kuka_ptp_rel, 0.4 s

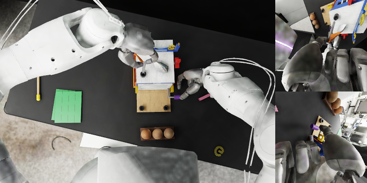R joints 104 -16 -64 64 -45 14 14, 425 -101 66, -59 16 -79, -80 -21 56, 43, tips -50 -70 199, -47 -123 200, -24 -78 96, -5 -82 91, 16 -87 80. L joints 104 -45 -15 90 -95 15 29, 442 72 306, -20 -18 -96, 67 -75 1, 8, tips -40 86 192, -41 101 192, -25 77 99, -5 79 94, 14 83 85. Camera 245 48 1012, 15 4 -99, 24 -97 0

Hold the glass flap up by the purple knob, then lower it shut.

R: PTP_REL {A1 -0.85, A2 0.04, A3 -0.06, A4 0.51, A5 -0.03, A6 -1.19, A7 -0.61}
R: GRIP(41.5)
L: GRIP(0.0)
